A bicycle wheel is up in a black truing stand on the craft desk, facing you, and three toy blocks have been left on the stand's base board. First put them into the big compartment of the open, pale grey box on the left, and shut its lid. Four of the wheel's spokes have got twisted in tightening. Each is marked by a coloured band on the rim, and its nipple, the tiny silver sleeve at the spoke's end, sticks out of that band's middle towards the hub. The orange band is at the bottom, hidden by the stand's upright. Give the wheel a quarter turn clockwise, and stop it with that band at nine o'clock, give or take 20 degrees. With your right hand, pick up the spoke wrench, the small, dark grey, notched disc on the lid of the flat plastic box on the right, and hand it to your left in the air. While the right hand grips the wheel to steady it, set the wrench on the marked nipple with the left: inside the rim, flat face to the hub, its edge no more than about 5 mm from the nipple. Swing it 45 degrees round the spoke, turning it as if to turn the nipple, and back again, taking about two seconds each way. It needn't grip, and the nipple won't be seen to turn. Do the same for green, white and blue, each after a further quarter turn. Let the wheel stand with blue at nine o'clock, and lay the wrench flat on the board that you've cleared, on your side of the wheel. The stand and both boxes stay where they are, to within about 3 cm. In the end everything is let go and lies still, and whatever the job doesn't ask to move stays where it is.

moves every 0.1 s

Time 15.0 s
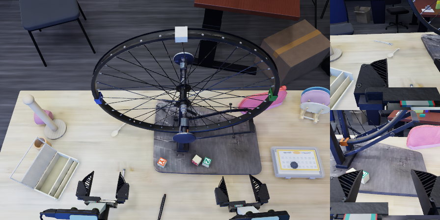C561 R557740316493508599600500507097 L443736320504502600600504496097

R501489499500501495500 L508503502496502501494
R503478498501502490500 L516506505492504501494
R502462499502502486493 L526507507488507502488
R502443499506502484493 L529498507489507502491
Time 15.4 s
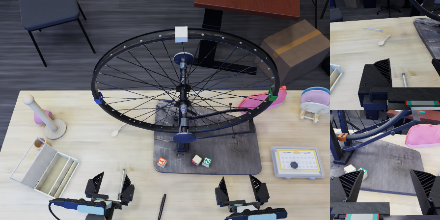C561 R557737316493512599599493508092 L451745321513518598599505486086

R502449500508503488500 L517483506497503501495
R503450501508503488500 L518482507497503500492
R502451503507503487500 L520485509496503500492
R501440506508503486492 L530487510493506500488
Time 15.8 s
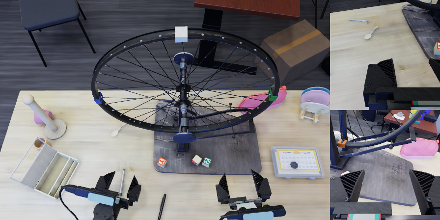C561 R556729317494511599598482508091 L458747321519528594597506478076

R499434507509503486492 L534488511492506500492
R499435509510503486493 L533487512494505499489
R500435510511504486500 L534487512494504499492
R500434511511504486494 L534489512493504499489
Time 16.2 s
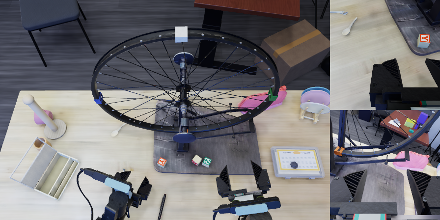C561 R554715321495511599594467508080 L472752322529546584593506465060

R498431512512503487500 L536489512493504499493
R498429512513503487494 L535493514492505500500
R498430512513503487500 L535497514490506501500
R497431512513503487495 L527500518490504501500
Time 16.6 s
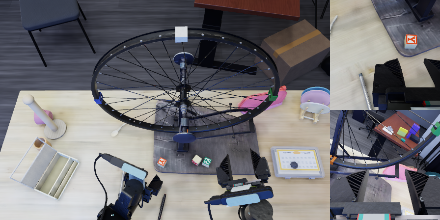C561 R552701326496508600588453507073 L482755326532558575590505458055

R496431512513503488500 L522500519491504500500
R496431512514503488495 L514497514495502499500
R496431512514504488500 L509493508498502498500
R496431511514504488494 L504490505
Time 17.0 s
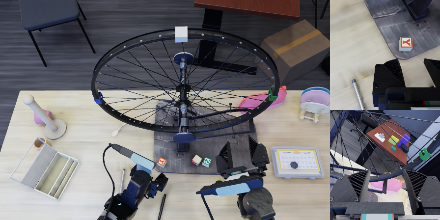C561 R549688332497503600581441504067 L487757328534563570589503454055

R495430510513504489500 L503489506
R496431509513504489494 L502488506
R496433509513504489500 L502488507
R496433508513504489494 L502489506
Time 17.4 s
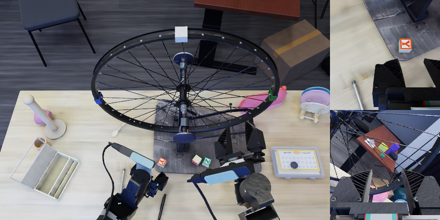C561 R546675338498498600572431500059 L487755329534563570589502454055

R495435509512504488500 L502493504
R494436509512504488500 L501498501
R494437508512504488500
R494439508511504488500
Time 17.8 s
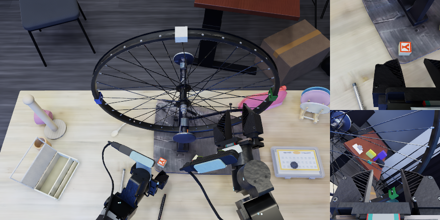C561 R543660343499492600562422494057 L487754329535562571589502455055

R494440509511504488500
R494441509511504488500
R493444509510504488500
R492446510509503487500
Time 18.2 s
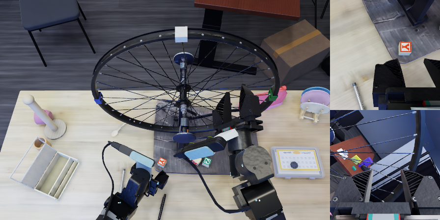C561 R541647348499485599553416487057 L487754329535562571589502455055

R492448510509503487500
R494463505506503490500
R494469504505502492500
R494472504504502492500
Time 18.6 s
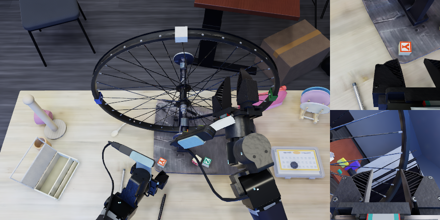C561 R538635353499478598542411480057 L487754329535562571589502455055

R494470505505502493500
R495474503504501494500
R495478501504501496500
R496480500504500497500
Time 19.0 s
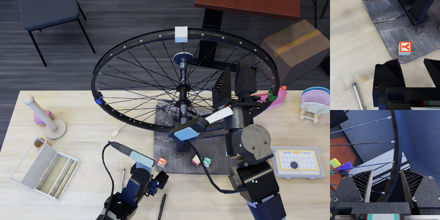C561 R537630355500475597537410477057 L487754329535562570589502455055

R496481499504500498500
R496482499504500499500
R496481499503500499500
R496481499503500499500
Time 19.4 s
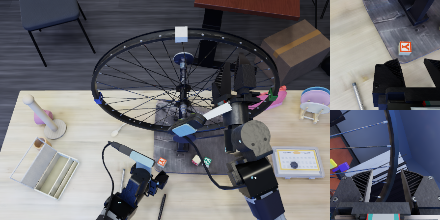C561 R537627357500474596535410475057 L487754329535562570589502455055

R496482498504499500500
R496487498
R497489497
R497489497
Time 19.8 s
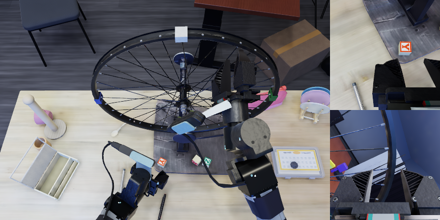C561 R536626357500473596534410475057 L487754329535562570589502455055

R498489496
R498488495
R498488495
R498490496
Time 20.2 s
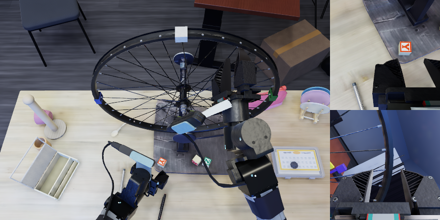C561 R536624357500472596535410473057 L487754329535562570589502455055

R499494497
R499498500
hold
L505504509502501499500
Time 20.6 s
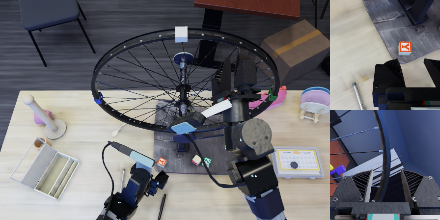C561 R536623356500471596535410473057 L487755329535562570589502455055

L511508518504502498500
L512514523504502498500
L511511524505501497500
L509505521506501497500
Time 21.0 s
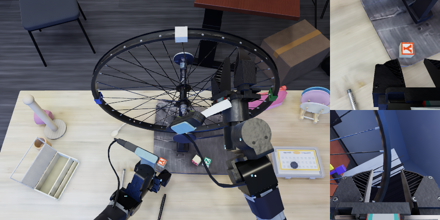C561 R536623357499471596535410473057 L490763333535565568589501454055

L508502518506501498500
L507500516506501498500
L505500515506501498500
L504499513505501499500
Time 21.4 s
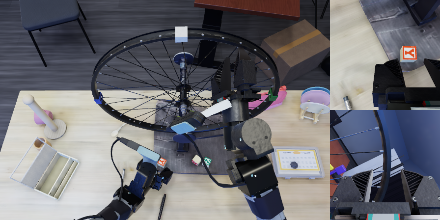C561 R536623357499471596535410473057 L491766336535565568589500454055

L503498512505501499500
L503499510504501500500
L503499510504501500500
L503499510504501500500
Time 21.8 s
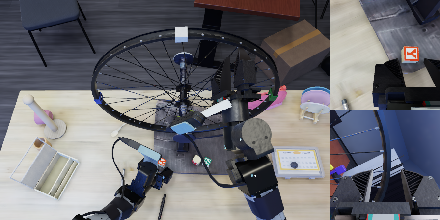C561 R536623357499471596535410473057 L492769337535565568589500454055

L503496510504501500500
L503492510505501499500
L503490509505501499500
L502490509505501499500
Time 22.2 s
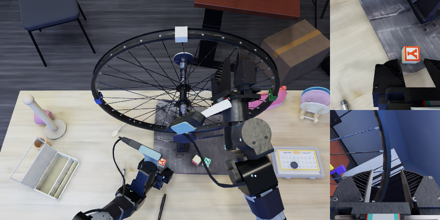C561 R536623357499471596535410473057 L492770337534566567589500454055

L502490509505501499500
L502490509505501499500
L502491508505501500500
L502494505503501500500
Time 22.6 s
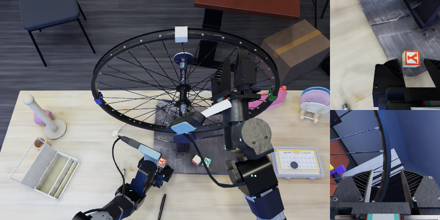C561 R536623357499471596535410473057 L492768339535563569589501454055

L501498502
hold
hold
hold
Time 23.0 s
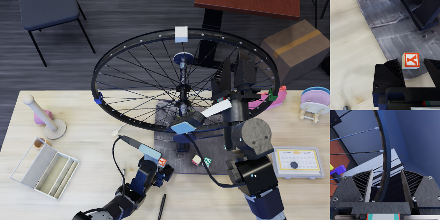C561 R536623357499471596535410473057 L493767340536562570588501453055

L499501499500500500495
L499501499500500500495
L499501499500500500492
L499501499500500500492
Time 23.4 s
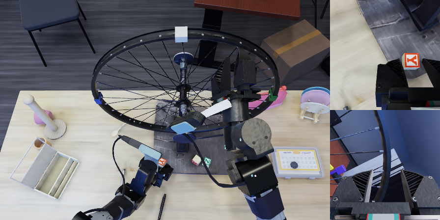C561 R536623357499471596535410473057 L493767340536562570588501453049

L499502499500500500492
L499502499500500500492
L499502498499500500492
L499503498499500501492
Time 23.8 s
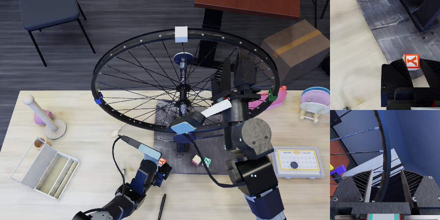C561 R536623357499471596535410473057 L493767340536561570589501454035

L499503498499500501492
L499503498499500501492
L499503498499500501492
L499503497499500501492
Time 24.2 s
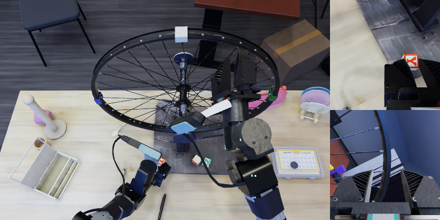C561 R536623357499471596535410473057 L493767340536561570589501453028

L500503497499500501495
L500503498499500500495
L494498489496500502506
L489494480494499503500
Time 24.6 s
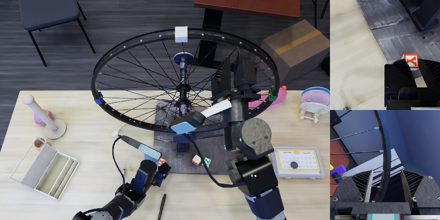C561 R536623357499471596535410473057 L492767339536562570589502453028

L483483474493496503500
L481474473494493502500
L477472478495487501500
L474473483494480500500
